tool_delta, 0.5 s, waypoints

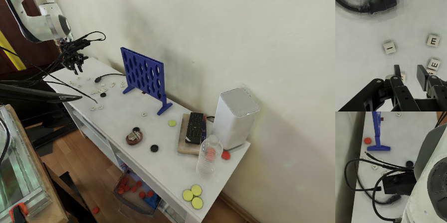R -545 506 883, -1 100 0, -47 0 -88, 29. Camera 569, -2 69 72, 100 3 0

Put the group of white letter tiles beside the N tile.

R520478516500501480499
